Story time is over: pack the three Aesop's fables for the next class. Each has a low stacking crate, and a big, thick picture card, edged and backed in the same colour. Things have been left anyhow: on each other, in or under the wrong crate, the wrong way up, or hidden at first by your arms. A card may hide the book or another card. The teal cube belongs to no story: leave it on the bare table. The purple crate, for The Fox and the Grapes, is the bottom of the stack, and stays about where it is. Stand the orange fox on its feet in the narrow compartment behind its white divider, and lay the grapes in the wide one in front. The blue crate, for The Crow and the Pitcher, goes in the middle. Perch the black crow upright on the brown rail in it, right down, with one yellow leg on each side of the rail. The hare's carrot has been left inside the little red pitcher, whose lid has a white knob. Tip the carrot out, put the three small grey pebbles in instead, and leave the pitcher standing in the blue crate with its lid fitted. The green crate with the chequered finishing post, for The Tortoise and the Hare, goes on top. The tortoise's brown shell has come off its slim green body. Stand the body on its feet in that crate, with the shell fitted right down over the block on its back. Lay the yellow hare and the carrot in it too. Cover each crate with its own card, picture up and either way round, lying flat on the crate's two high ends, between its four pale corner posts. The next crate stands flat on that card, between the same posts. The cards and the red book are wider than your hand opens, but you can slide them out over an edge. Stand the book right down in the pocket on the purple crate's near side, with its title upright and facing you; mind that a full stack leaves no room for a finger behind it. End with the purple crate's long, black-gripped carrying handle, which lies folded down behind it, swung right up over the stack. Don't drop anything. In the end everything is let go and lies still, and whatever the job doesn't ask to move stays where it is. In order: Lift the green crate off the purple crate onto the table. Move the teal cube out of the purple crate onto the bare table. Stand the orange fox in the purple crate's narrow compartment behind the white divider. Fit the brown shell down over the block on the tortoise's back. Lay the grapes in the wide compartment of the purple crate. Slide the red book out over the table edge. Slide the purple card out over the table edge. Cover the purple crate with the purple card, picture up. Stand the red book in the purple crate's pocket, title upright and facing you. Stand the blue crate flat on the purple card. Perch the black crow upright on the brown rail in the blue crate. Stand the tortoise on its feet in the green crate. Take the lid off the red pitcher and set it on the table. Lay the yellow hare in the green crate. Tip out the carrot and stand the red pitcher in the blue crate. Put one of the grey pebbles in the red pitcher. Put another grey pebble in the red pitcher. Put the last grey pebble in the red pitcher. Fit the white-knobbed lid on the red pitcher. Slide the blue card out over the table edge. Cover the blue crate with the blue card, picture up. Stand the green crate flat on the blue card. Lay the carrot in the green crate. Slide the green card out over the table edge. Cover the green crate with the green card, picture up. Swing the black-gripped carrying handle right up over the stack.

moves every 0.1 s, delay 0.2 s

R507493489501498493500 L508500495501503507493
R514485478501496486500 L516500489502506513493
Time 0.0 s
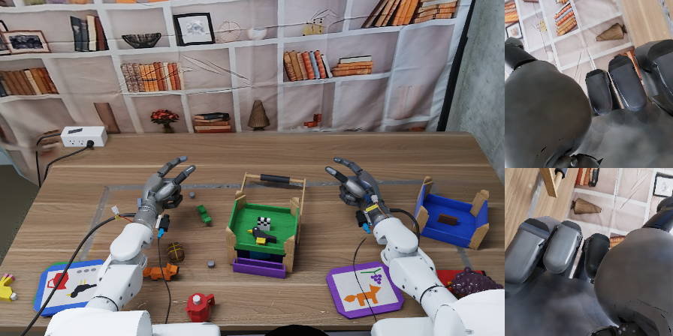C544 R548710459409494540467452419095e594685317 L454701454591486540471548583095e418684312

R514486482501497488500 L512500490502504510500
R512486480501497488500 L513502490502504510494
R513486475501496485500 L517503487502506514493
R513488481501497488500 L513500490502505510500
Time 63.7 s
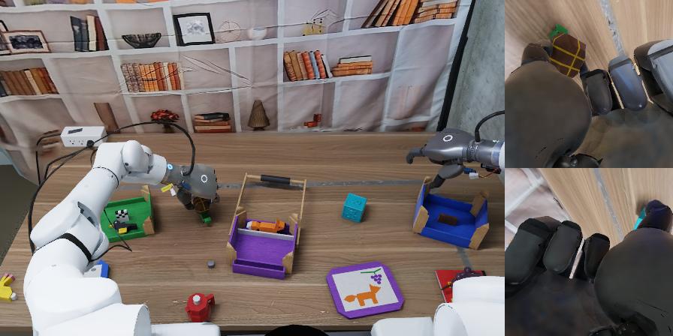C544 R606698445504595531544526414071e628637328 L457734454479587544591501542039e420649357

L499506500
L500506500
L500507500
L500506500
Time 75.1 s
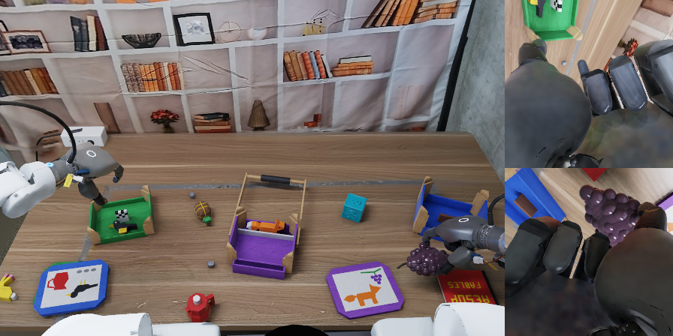C544 R601721394500600499506499400058e628651276 L407691426478593528525477594049e385651299

R475495508500498500490
R471495510500498500490
R462493512501496501490
R476495507
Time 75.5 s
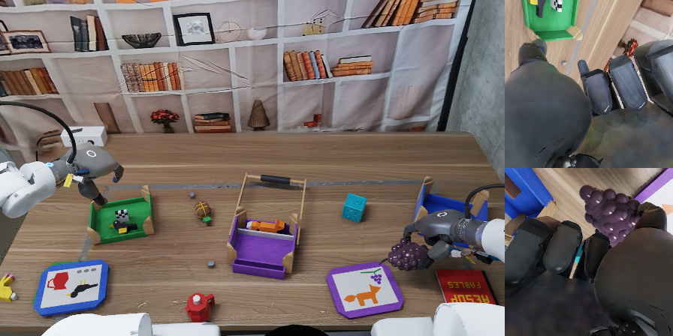C544 R590720398501600499508499400058e628651280 L407691426478593528525477594049e385651299

R476496507500498500490
R470496510500498500490
R460493512501496500490
R461493512500496500490
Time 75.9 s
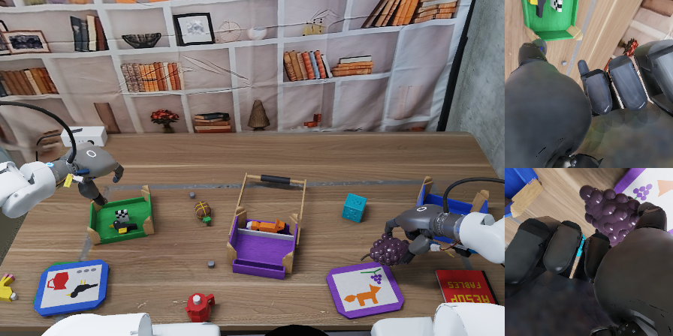C544 R580719401500600499511499401058e629651286 L407691426478593528525477594049e385651299

R462493512500496500490
R462493512501497500490e496511523
R462493512501497501490e494515523
R460492512501496502490
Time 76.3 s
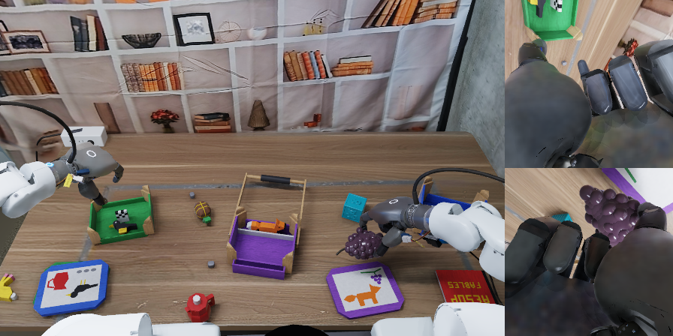C544 R566717404502600499515499401058e629653295 L407691426478593528525477594049e385651299

R461492513501496501490
R475494509
R475493509
R470494511500498500490
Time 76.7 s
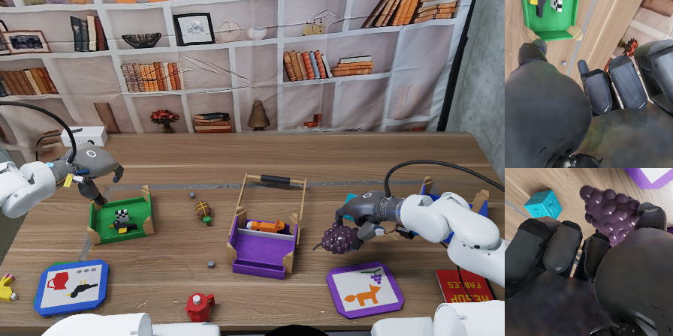C544 R552716408500600499519499402058e625659305 L407691426478593528525477594050e385651299

R460492512500496501490
R475493509
R476493509501498500490
R472495510501498500490
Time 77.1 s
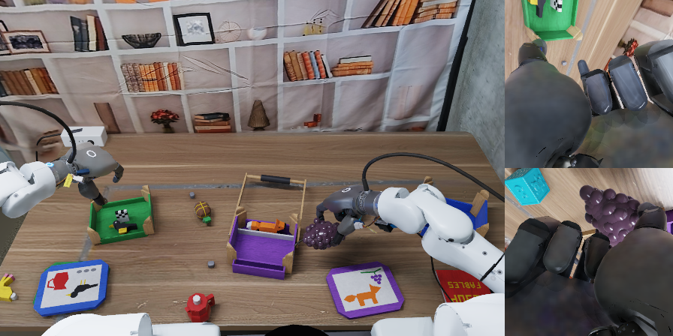C544 R541714411500600499522499403058e621664312 L407691426478593528525477594050e385651299

R461493512501497501490
R477495508
R476494508500498501490
R472495510
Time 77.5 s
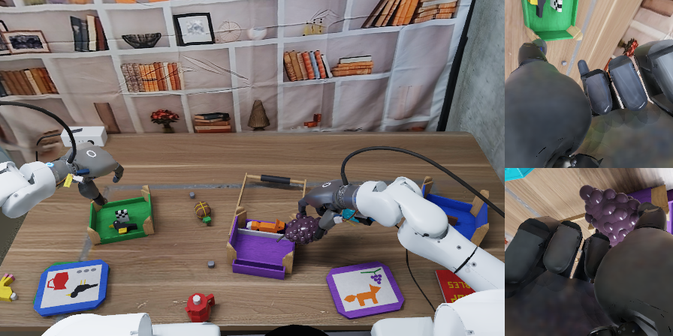C544 R530713414500600499525499403058e614669319 L407691426478593528525477594050e385651299

R463493512501497501490
R476495508
R477498508500498500490
R473501510500498500490
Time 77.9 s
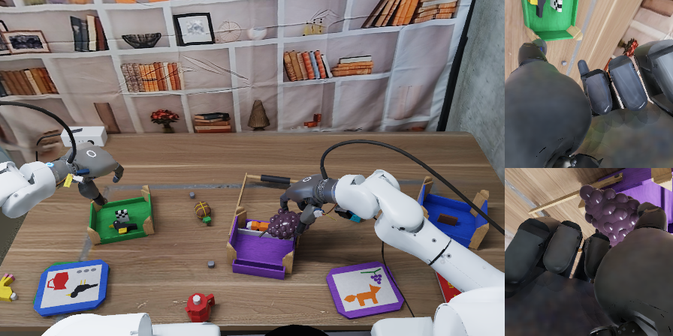C544 R519712417500600500528499404058e606672327 L407691426478593528525477594050e385651299

R469500509500497501490
R477500507
R487506505500498500490
R494511503
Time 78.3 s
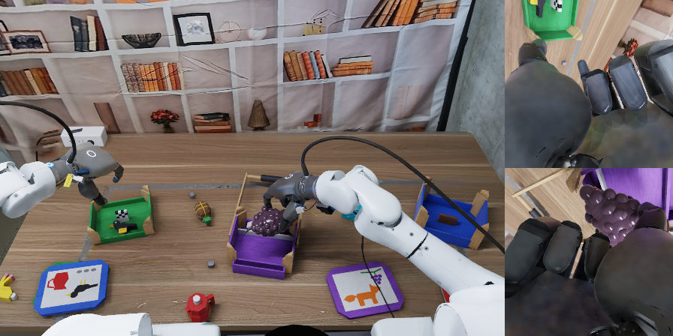C544 R510713420500600499530499405058e601674331 L407691426478593528525477594050e385651299

R498513502
R497510501
R497509500500499500490
R497508500
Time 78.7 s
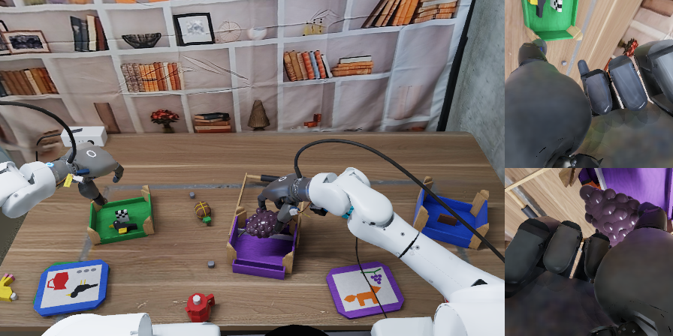C544 R508717421501600500531499405058e599675332 L407691426478593528525477594050e385651299

R498507500
R497507500
R497507500500499501490
R498504500
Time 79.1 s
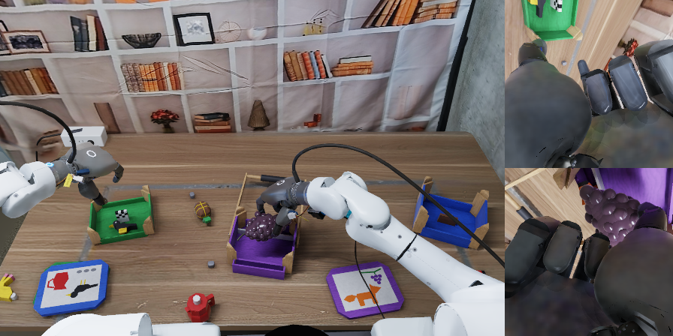C544 R507720421501600500532500405058e599675332 L407691426478593528525477594050e385651299

hold
hold
hold
hold
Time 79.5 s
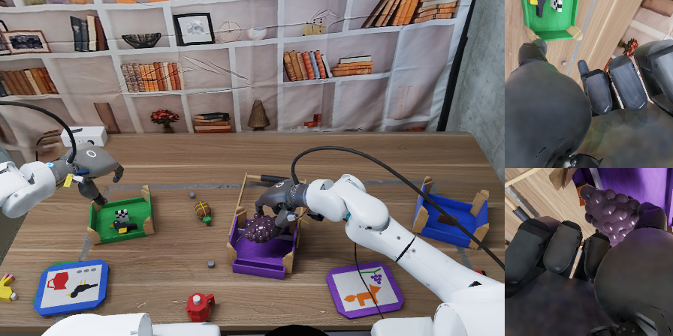C544 R507721421500600500533500406058e598676332 L407691426478593528525477594050e385651299

hold
R502500499
R503502498499500501490
R502505499
R501506500
R501507500
R500507499
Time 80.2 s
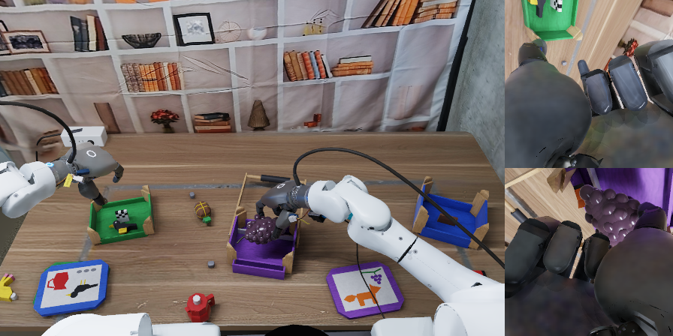C544 R507723421499600499533499406058e599676331 L407691426478593528525477594050e385651299

R500508499
R499507499
R499508499
R499508499
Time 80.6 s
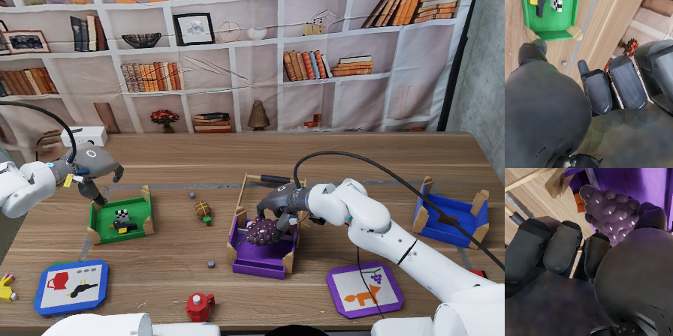C544 R507725421499600499533499406058e599676331 L407691426478593528525477594050e385651299

R499507499
R499507499
R499507499
R500508499
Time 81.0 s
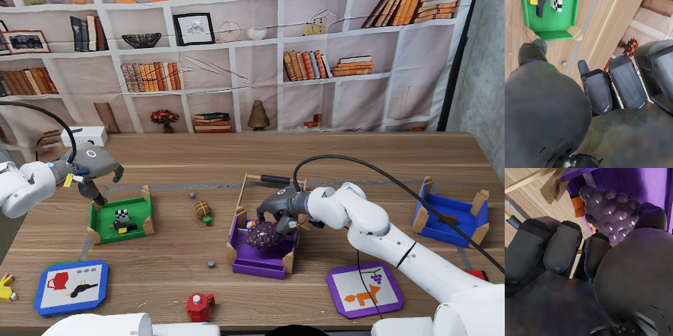C544 R507728421499600499533499406058e598677330 L407691426478593528525477594050e385651299

R499508499
R499508499
R499507499
R499507499
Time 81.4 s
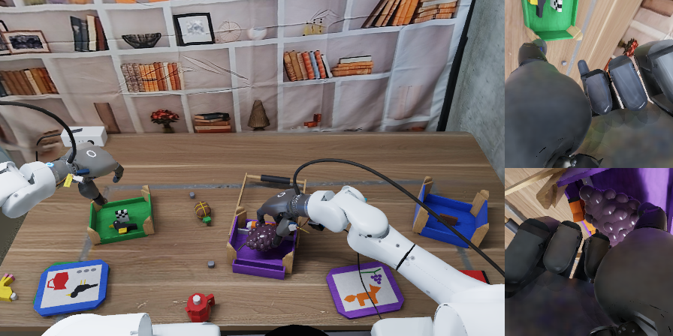C544 R507730421499600499533499406058e598677330 L407691426478593528525477594050e385651299

R499507499
R499507499
R499508499
R499508499
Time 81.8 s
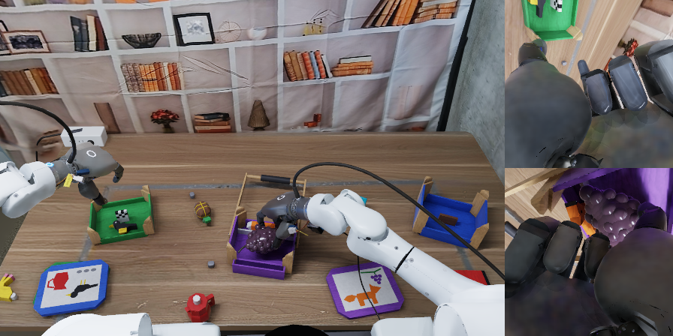C544 R507733420499600499533499406058e598678329 L407691426478593528525477594050e385651299

R499507499
R499507499
R499508499
R499508499
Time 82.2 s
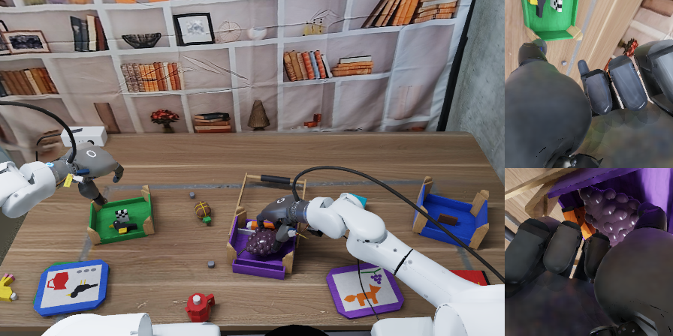C544 R507736421499600499533499406058e597678329 L407691426478593528525477594050e385651299

R499506499
R499504499
R499503499
R499504499
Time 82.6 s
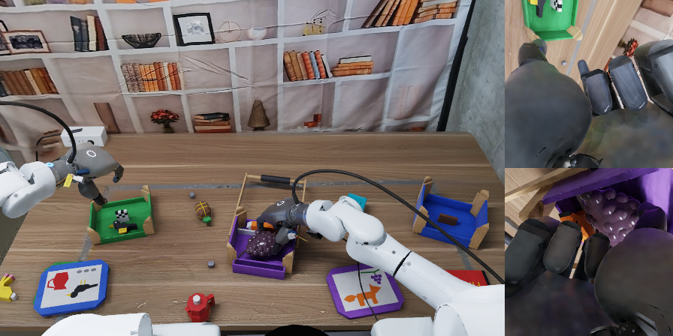C544 R507738421499600499533499405058e597679329 L407691426478593528525477594050e385651299

R499503500
R500501499
hold
hold
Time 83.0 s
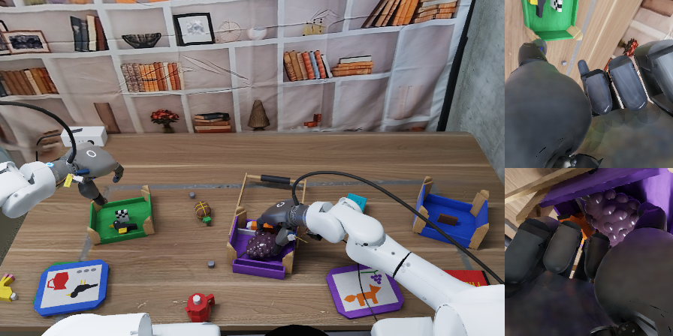C544 R507739420499600499533499406058e597679329 L407691426478593528525477594050e385651299

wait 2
R500500500500500500527
R500500500500500500527
R500500500500500500516
hold
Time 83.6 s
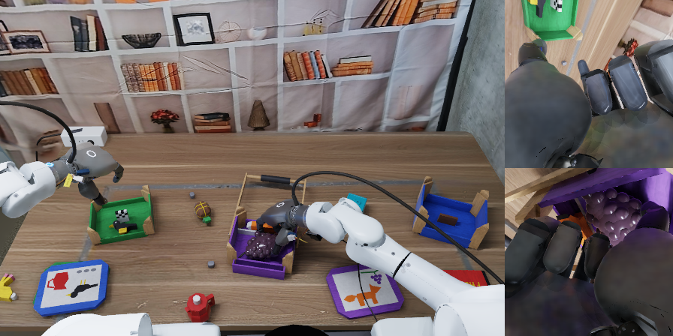C544 R507739420499600499533499406078e597679329 L407691426478593528525477594050e385651299

hold
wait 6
R500491500
R500481500
R500468502500502500500
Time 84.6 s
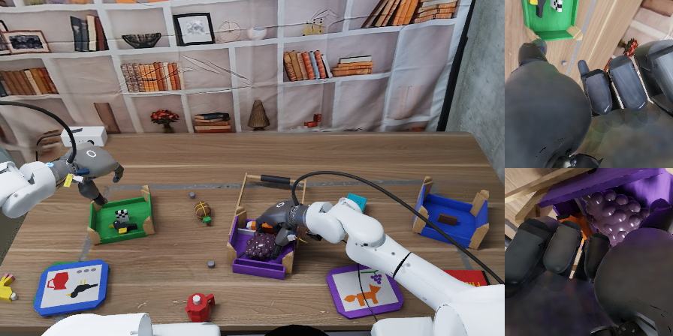C544 R507738420499600498533499406080e597678329 L407691426478593528525477594050e385651299

R500459503499504500500
R508453501498509501500
R516450500497514502500
R526469497498514502493
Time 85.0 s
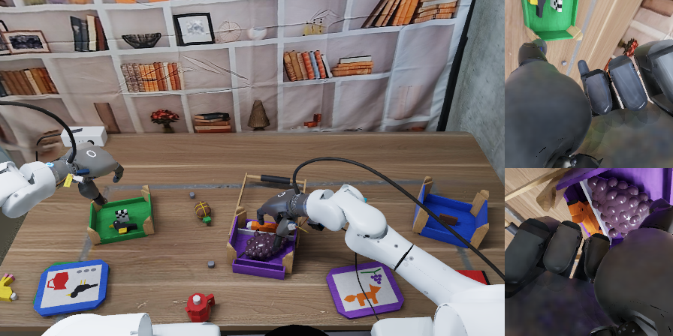C544 R510722420499600495524495403080e599677329 L407691426478593528525477594050e385651299

R532489495498511501493
R538503491497510500500
R525502494498506501500
R524504494498506501495
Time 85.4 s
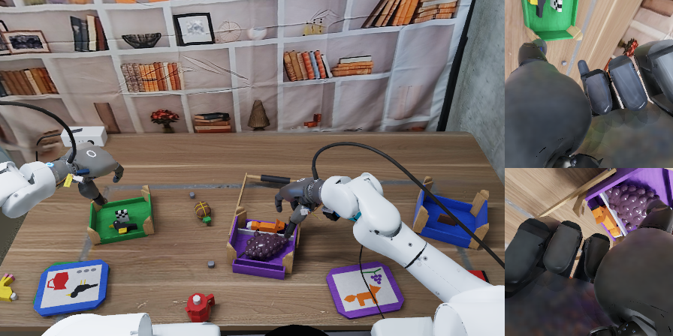C544 R522717418497600492509492401075e603677325 L407691426478593528525477594050e385651299

R530505494498507501495
R537507493497509500500
R526505495498506500500
R525505494498506500494
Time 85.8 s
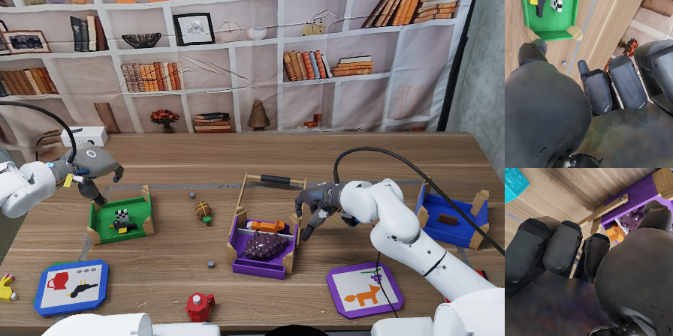C544 R533718417496599490500490401069e607676319 L407691426478593528525477594050e385651299

R530506493498507501494
R537508493498508500500
R526506495498506500500e512492488
R526505495498506500495e511492488
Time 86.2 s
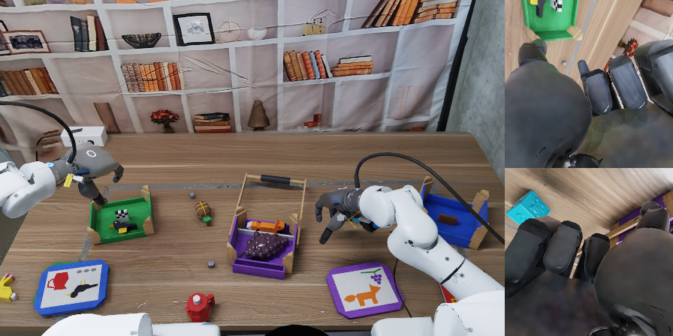C544 R545721414494599487490487401063e612673313 L407691426478593528525477594050e385651299

R531505494498507500495
R537507493498509500500
R526505495499506501500
R526506495498506501494
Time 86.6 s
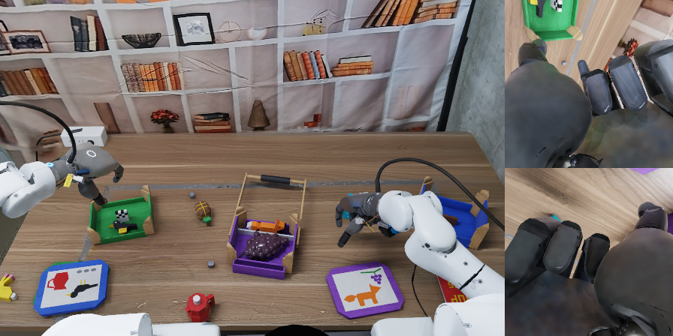C544 R556723413493599485482484403058e616671308 L407691426478593528525477594050e385651299

R532507494498507500494
R539508493497509500500
R527506494498506500500
R527506495498507500495
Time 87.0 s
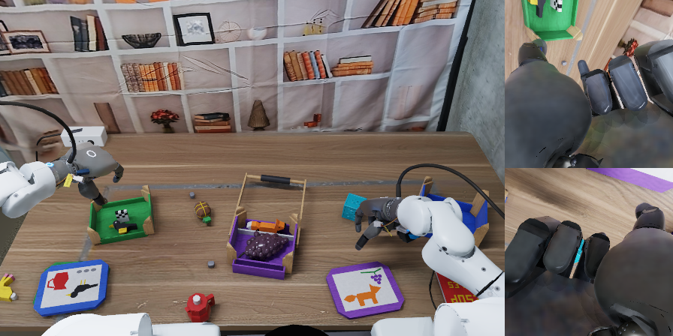C544 R567725411490598484474482405052e618669302 L407691426478593528525477594050e385651299

R531507494498508500495
R538508493498509500500
R528506495498506500500
R528506494498506500496
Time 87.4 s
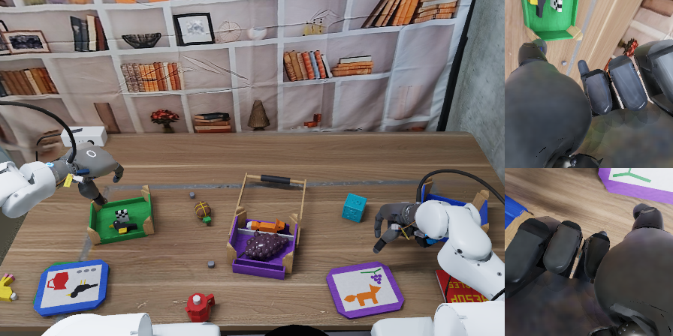C544 R579727409488598482464479409047e620667298 L407691426478593528525477594050e385651299

R532506494498507501495
R538508493497509501500
R527506495498507500500e504494494
R526506494498506500500e504494494
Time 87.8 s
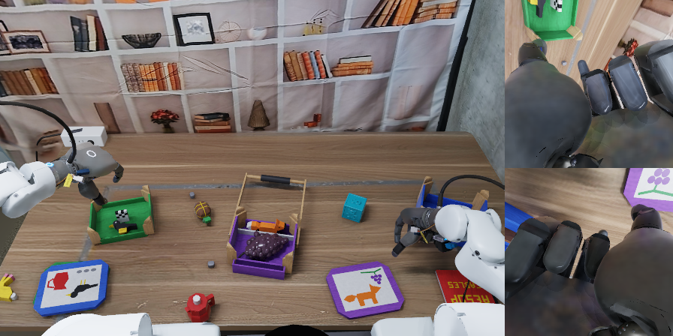C544 R591729407486597481456476413042e621666294 L407691426478593528525477594050e385651299

R532507493498507500500
R539508493498509500500
R526505495498506501500
R526506495498506501500
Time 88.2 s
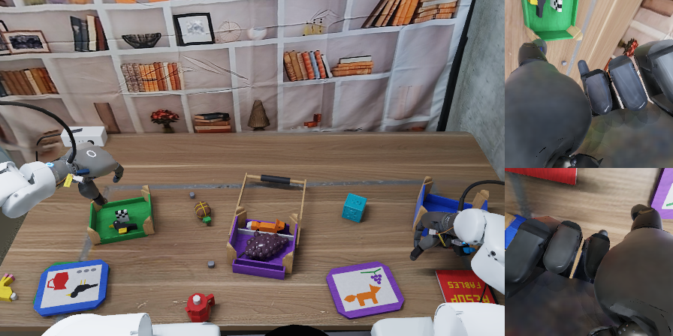C544 R604732405484597479448474419042e622664291 L407691426478593528525477594050e385651299

R531507494498508500500
R535508492497509500500
R526506494498506501500
R520508496498506501500
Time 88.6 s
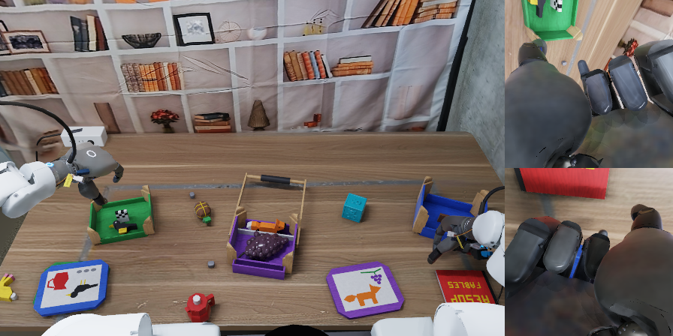C544 R613734403482596478441472424042e623664290 L407691426478593528525477594050e385651299

R516511496498506500500
R513511497499505500500
R510509499499504501500
R508507499499503501500
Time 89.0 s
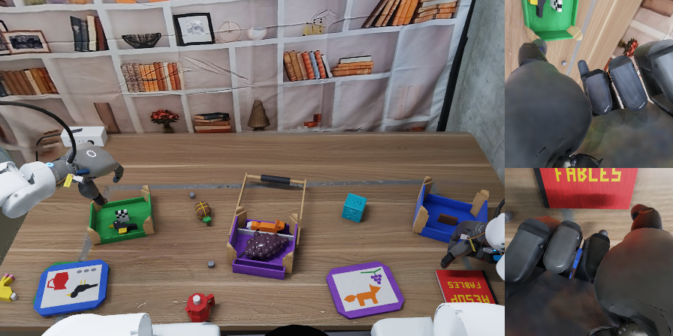C544 R620737402480595478436470429042e622664290 L407691426478593528525477594050e385651299

R507505499500503500500
R506505499
R506506498499502500500
R506506498499503501500
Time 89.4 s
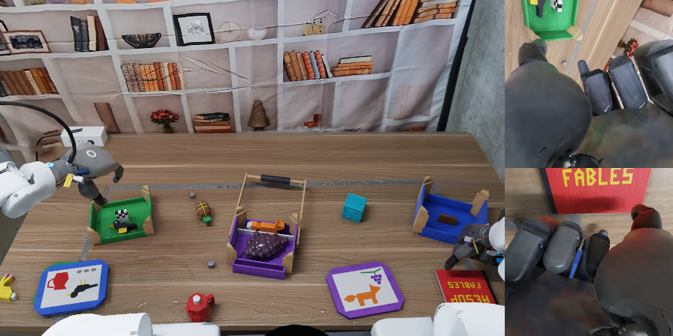C544 R623739402479595478434470432042e622665290 L407691426478593528525477594050e385651299

R505505499
R503503500
hold
hold
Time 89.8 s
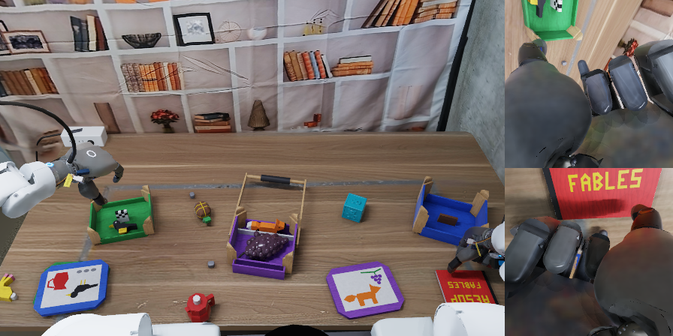C544 R625741401478595477432469434042e622665290 L407691426478593528525477594050e385651299

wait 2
R500506498
R500512496
R499511493
R499506492
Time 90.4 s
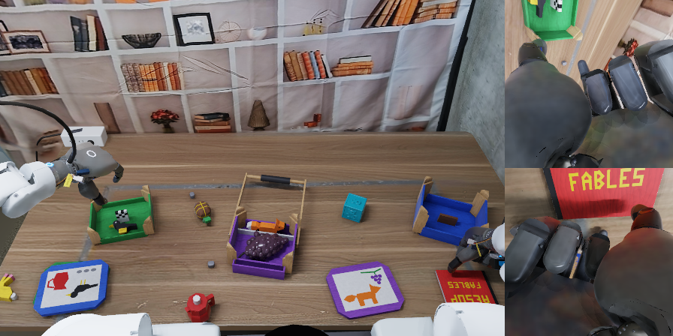C544 R625742401478595478432469433042e621666289 L407691426478593528525477594050e385651299

R500502484
R499501475
R499501472
R499502476
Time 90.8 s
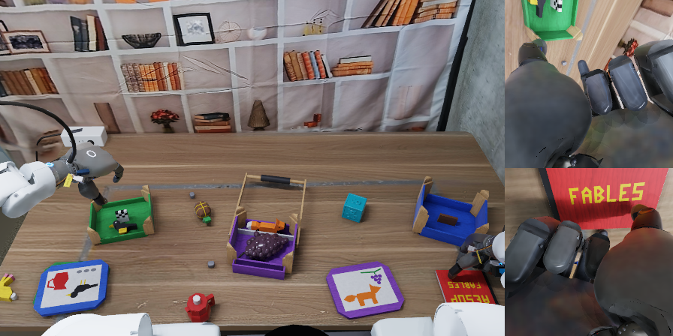C544 R625744395478595478432469433042e621666284 L407691426478593528525477594050e385651299

R500501481
R500501488
R500501489
R499501489
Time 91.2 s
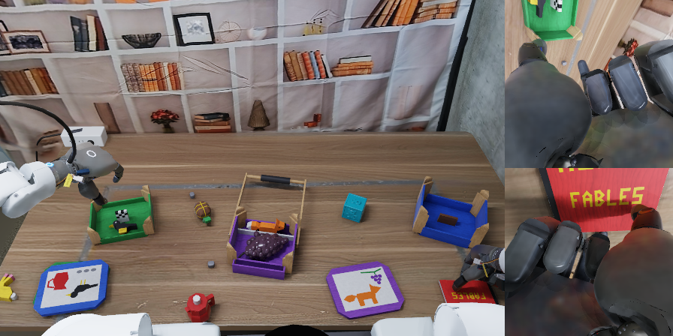C544 R625744389478595478432469434042e620665278 L407691426478593528525477594050e385651299

R499501489
R499501490
R500501491
R500501491
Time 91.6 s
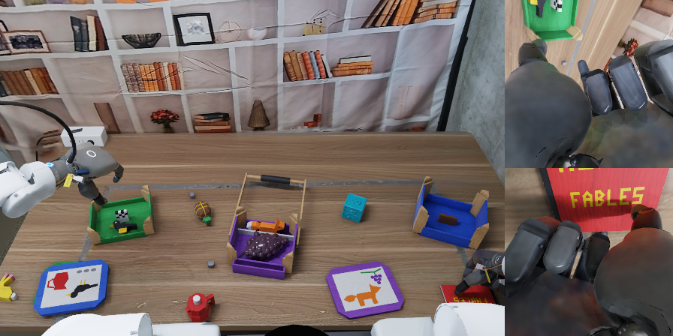C544 R625744386478595478432469434042e620664275 L407691426478593528525477594050e385651299

R500501492
R499501494
R499501497
R500501498
